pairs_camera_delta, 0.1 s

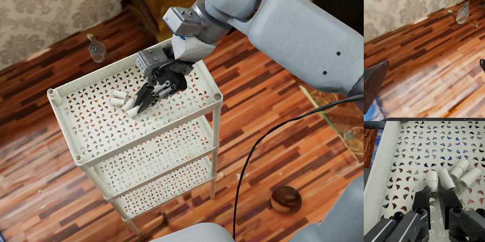R -83 -27 944, -56 63 54, -52 -78 35, 12. L -584 51 1388, 9 -52 85, 100 2 -9, 101. Camera 1658, -5 -38 -92

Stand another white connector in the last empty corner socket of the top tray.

R: position x=-3 y=-10 z=-10 rotation rx=+3.8 ry=-0.9 rz=-0.3 grip=-12
